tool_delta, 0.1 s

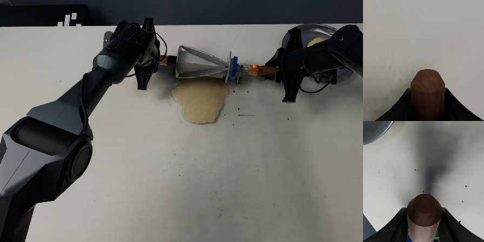R 218 594 473, -37 83 42, -12 40 -91, 28. L -79 605 523, 5 84 54, 12 -54 83, 27. Camera 640, 0 87 49, 100 0 0

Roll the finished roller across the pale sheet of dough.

R500502501499501499472 L501495504502500501473
